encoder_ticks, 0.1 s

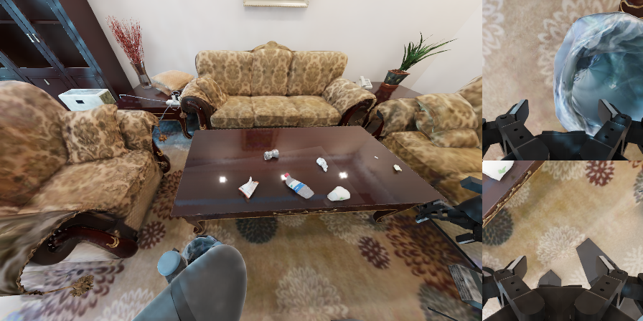R joints -205 -118 116 -89 -90 17, 325 -218 827, 0 -1 -100, -67 -74 0, 85. L joints -138 -42 114 -162 -90 -18, 311 670 348, 0 0 -100, 86 -51 0, 85. Camera 208 405 1285, 69 -4 -72, -5 -100 1
-285,710,3366,1040,1021,2243,85,476,1572,3348,199,1023,1845,85

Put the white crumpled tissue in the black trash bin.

-285,710,3366,1040,1021,2243,85,476,1650,3323,146,1023,1844,85
